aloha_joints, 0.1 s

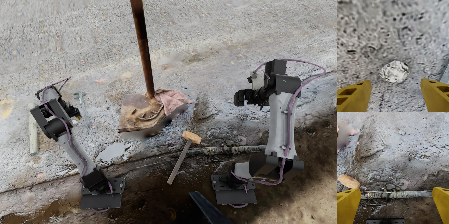R joints -14 76 96 -84 -5 -12, 266 -359 297, 44 -1 -90, -1 -100 1, 94. L joints 33 130 105 -67 0 4, 358 542 28, -3 -2 -100, 48 -88 0, 64. Camera -190 -3 916, 56 -1 -83, -3 -100 -1
[0.575, 2.272, 1.830, -1.169, -0.004, 0.071, 0.67, -0.238, 1.329, 1.684, -1.472, -0.092, -0.215, 1.00]

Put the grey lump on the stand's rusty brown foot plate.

[0.573, 2.284, 1.799, -1.110, 0.003, 0.043, 0.67, -0.238, 1.329, 1.684, -1.472, -0.092, -0.215, 1.00]
